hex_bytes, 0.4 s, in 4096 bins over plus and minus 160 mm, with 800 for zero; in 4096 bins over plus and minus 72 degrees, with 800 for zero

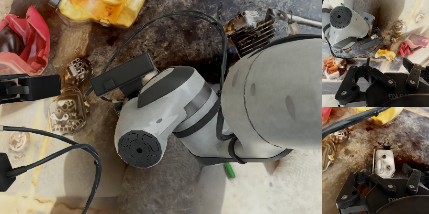R -268 815 360, -20 74 64, 94 -3 33, 87. L -327 454 225, 2 89 46, -100 -1 7, 88. Camera 855, -26 90 34, 96 28 0

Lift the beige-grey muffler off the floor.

7A97F98D580080080000F800800800800800800000
